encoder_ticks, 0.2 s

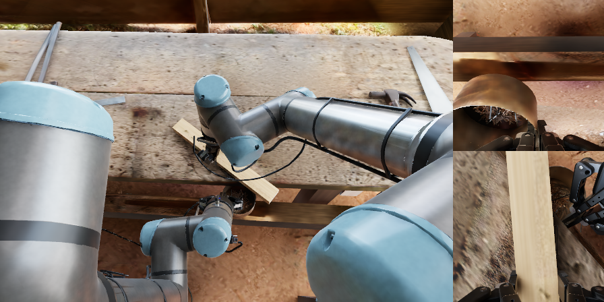R joints 121 -64 106 -132 -90 343, 428 52 20, 0 0 -100, -74 67 0, 49. L joints 8 -61 146 -180 -57 -80, 324 41 -64, 55 0 -84, 0 100 0, 6. Camera 76 -10 763, 44 5 -89, 5 -100 -3
3425,1324,3251,543,1024,5953,49,2137,1356,3709,-6,1396,1134,6

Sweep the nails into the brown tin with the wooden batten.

3450,1321,3256,541,1024,5977,49,2148,1354,3766,-69,1393,1148,0
